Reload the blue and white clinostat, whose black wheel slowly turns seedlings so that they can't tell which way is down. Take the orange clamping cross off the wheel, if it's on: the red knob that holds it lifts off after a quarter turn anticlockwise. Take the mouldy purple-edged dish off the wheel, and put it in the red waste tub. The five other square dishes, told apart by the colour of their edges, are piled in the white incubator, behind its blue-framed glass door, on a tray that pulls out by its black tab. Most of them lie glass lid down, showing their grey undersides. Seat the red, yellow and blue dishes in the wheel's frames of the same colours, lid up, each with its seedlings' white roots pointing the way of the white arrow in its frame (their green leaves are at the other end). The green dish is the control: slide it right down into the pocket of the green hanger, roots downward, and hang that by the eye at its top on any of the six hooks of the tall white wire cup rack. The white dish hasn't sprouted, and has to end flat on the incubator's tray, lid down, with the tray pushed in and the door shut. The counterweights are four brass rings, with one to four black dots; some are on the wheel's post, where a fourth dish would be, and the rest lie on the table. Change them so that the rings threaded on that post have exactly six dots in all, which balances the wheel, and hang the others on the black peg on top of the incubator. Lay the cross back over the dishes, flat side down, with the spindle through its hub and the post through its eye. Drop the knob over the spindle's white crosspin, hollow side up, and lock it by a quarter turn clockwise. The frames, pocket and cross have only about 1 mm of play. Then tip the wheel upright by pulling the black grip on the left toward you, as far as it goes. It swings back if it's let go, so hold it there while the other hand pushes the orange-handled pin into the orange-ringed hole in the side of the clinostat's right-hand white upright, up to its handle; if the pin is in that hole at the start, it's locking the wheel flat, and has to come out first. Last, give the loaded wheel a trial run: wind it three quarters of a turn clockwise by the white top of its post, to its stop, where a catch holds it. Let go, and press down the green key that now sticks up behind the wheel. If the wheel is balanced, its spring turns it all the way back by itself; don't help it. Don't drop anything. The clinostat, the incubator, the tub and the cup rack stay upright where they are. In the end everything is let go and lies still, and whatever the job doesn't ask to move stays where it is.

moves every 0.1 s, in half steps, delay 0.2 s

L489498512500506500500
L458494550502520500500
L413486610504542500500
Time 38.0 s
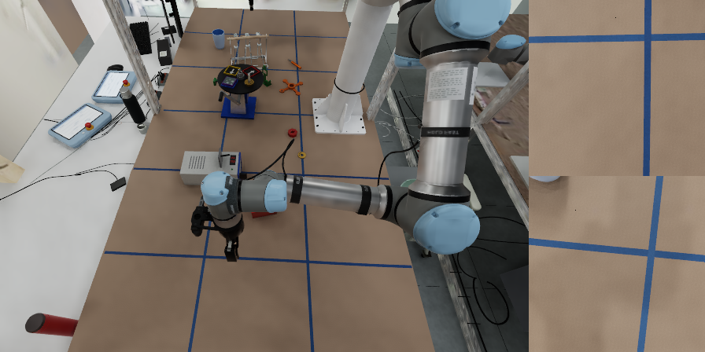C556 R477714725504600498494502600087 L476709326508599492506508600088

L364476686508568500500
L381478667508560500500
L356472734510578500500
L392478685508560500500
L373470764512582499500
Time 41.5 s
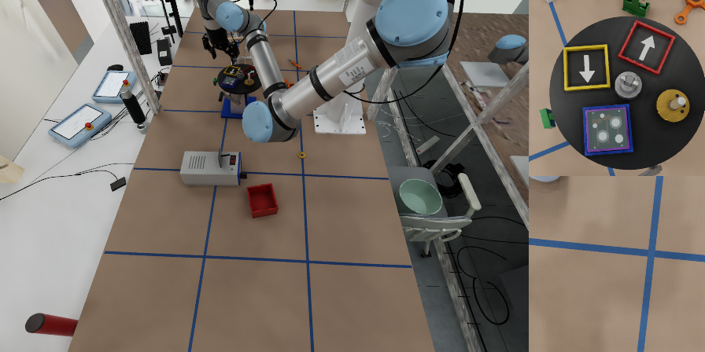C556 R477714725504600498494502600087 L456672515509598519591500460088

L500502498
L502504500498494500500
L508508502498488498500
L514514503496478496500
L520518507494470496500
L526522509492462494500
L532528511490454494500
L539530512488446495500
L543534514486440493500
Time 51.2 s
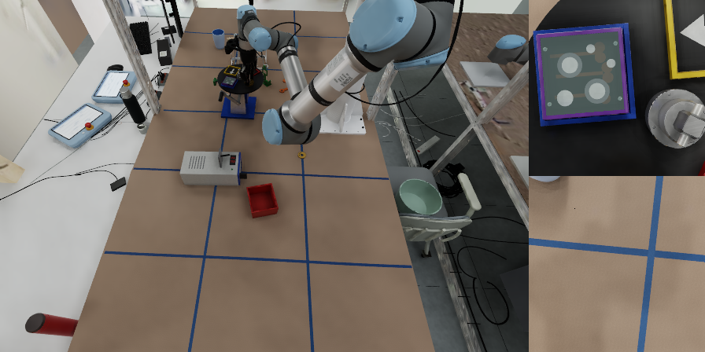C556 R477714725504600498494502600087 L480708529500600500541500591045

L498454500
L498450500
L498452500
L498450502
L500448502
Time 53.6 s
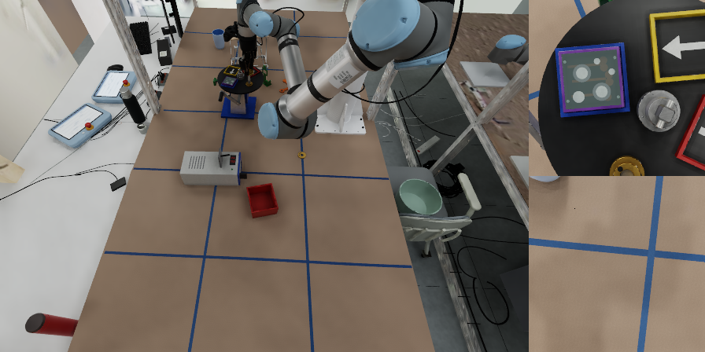C556 R477714725504600498494502600087 L480693528498600501541500591045

L461404426526482547490
L476432449519488531490
L487462471511494518490
L493482484504498508490
L496492492
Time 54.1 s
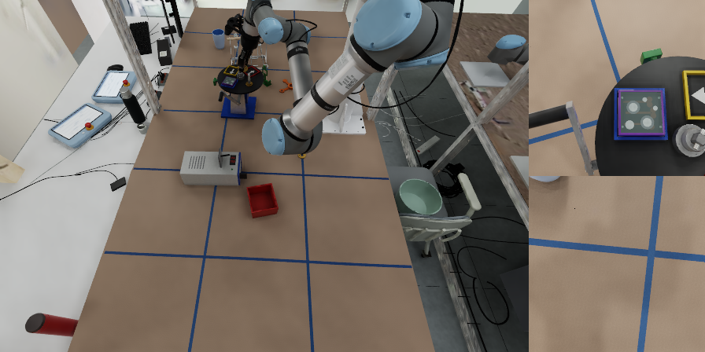C556 R477714725504600498494502600087 L474680517474596512533497594045

L498496496
hold
hold
hold
hold
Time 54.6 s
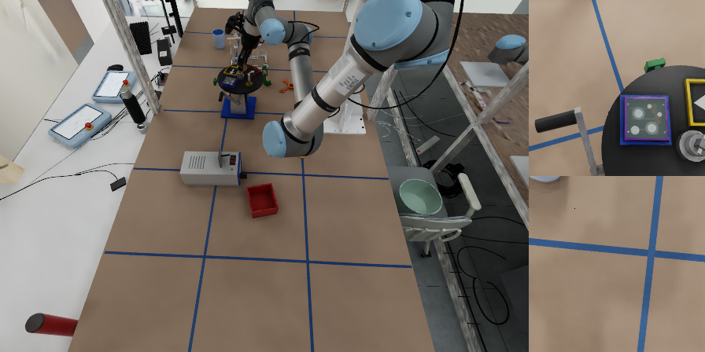C556 R477714725504600498494502600087 L473679516472595513533497594045

hold
L498508498500498502490
L490526490500498506490
L477552479499496512490
L466584463497494520490
L456614446495492526490
L449638426495490534490
L446656406496488542490
L451666384498486548490
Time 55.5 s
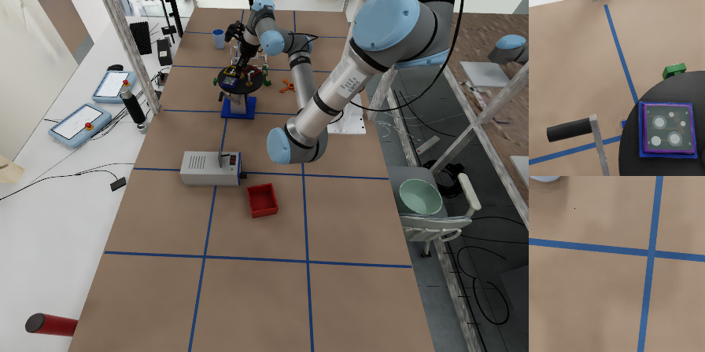C556 R477714725504600498494502600087 L468689511463592510530501595045

L458668364500484554490
L471660343502484558490
L487646324505482562490
L502624308509482564490
L517598293511484564490
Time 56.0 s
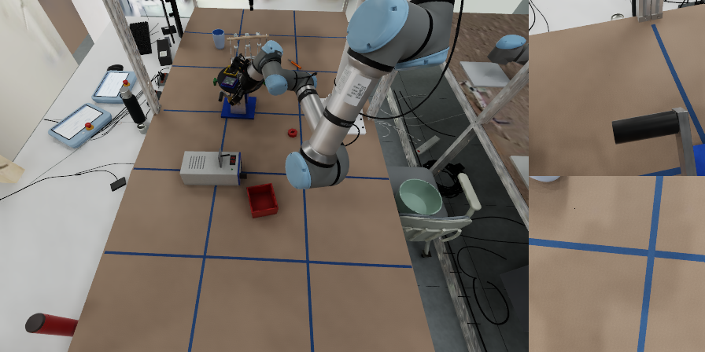C556 R477714725504600498494502600087 L460714491439579506521509597045

L531570284515484563490
L541540280517486561490
L549514282516486557490
L553494290518488553490
L554478306516490547490
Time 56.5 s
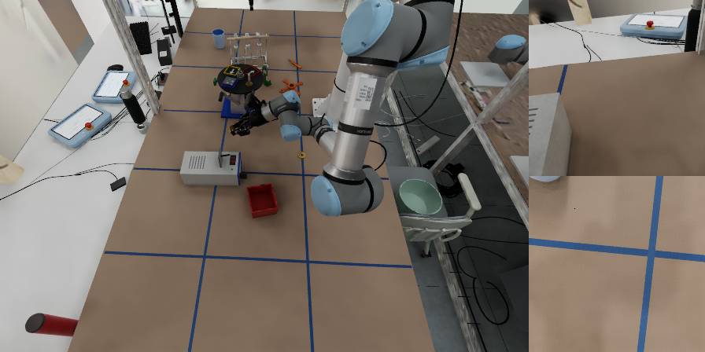C556 R477714725504600498494502600087 L463727460416554503509508599045

L549470328516490539490
L542466358513492531490
L532472397511494524490
L521480433507498516490
L514488461504498508490
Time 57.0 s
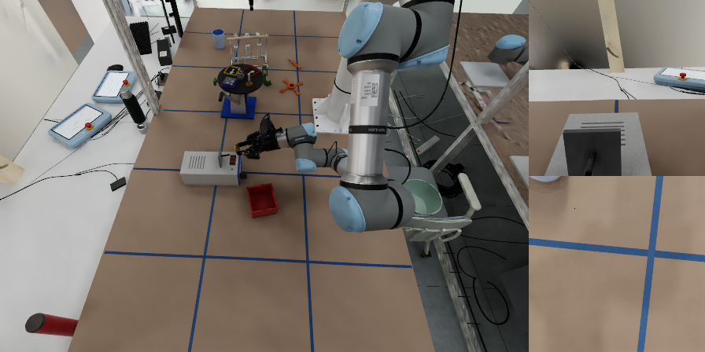C556 R477714725504600498494502600087 L470723434406535502503502600045

L509496482
L506498492
L504500498
hold
hold
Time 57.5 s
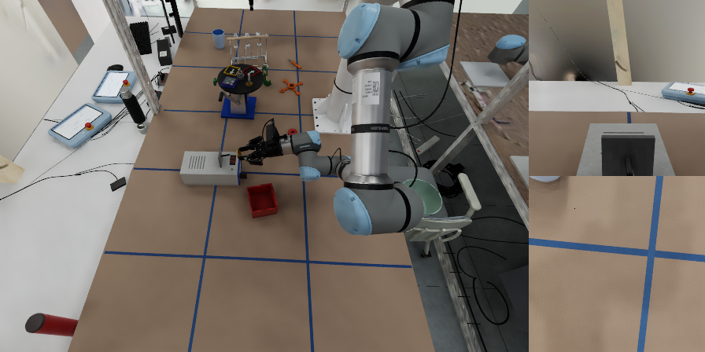C556 R477714725504600498494502600087 L471722429405531502502500600045

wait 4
L488502501
L476502501
L468504501
L470502499
L468502499
L468502499
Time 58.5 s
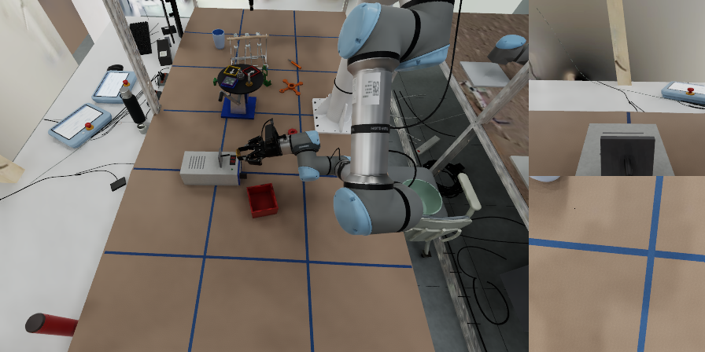C556 R477714725504600498494502600087 L469722429405531502502500600045

L468504499
L468504499
L472502501
L476502501
L478502501
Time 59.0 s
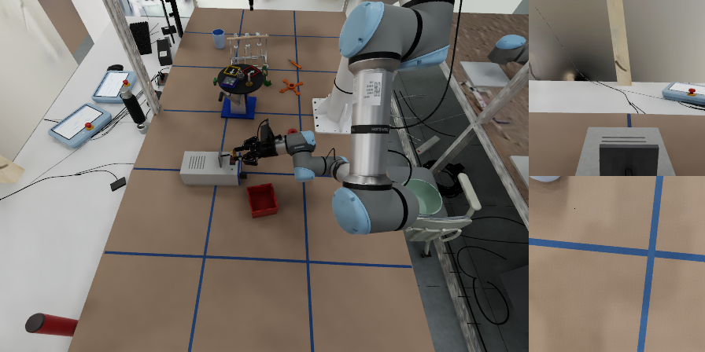C556 R477714725504600498494502600087 L465722429405531502502500600045

L482504501
L482504499
L484504499
L486502499
L486502501
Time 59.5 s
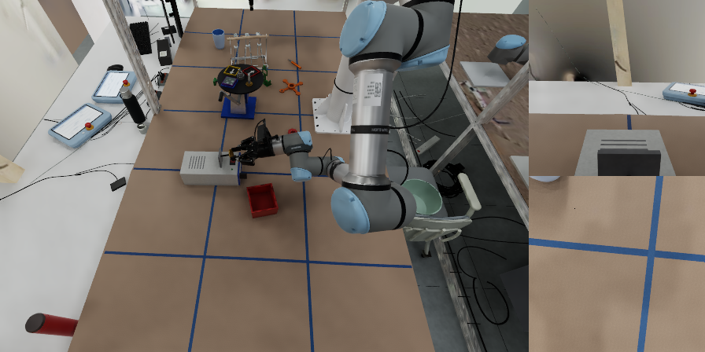C556 R477714725504600498494502600087 L463723429405531502502500600045

L486502501
L486502501
L488502501
L488502499
L488502499
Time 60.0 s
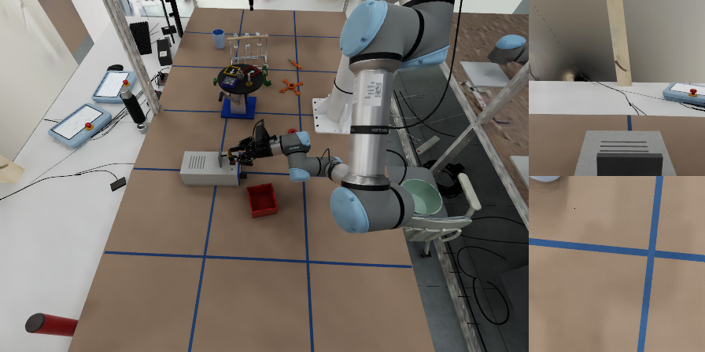C556 R477714725504600498494502600087 L461723429405531502502500600045

L488502499
L488502501
L488502501
L490502500
L490502500
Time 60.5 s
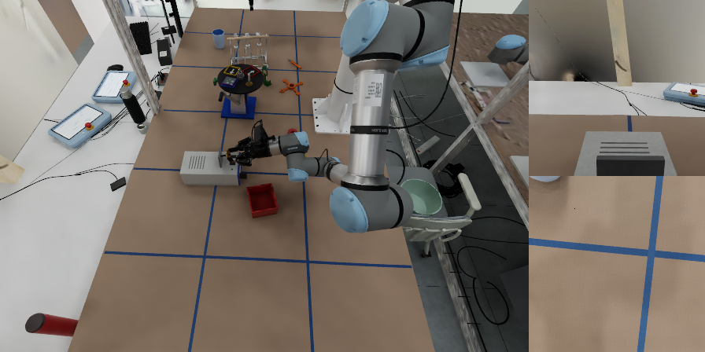C556 R477714725504600498494502600087 L460724429405531502502500600045

L490502500
L490502498
L490502498
L488502499
L488502501
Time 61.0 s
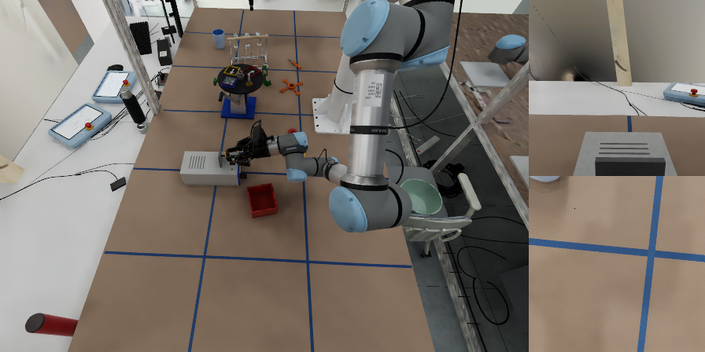C556 R477714725504600498494502600087 L459724429405531502502500600045

L490500500
L492500500
L496500500
L496500500
hold
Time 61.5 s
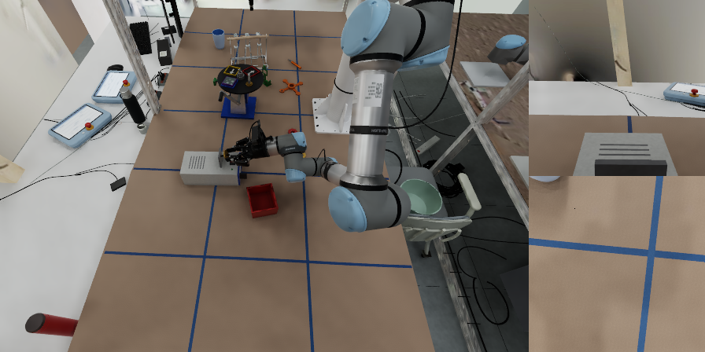C556 R477714725504600498494502600087 L457724429405531502502500600045

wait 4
L498502498
L496504498
L496504500500500500520
L496504500500500500520
L498502500500500500520
L498502500500500500520
L500502500500500500514
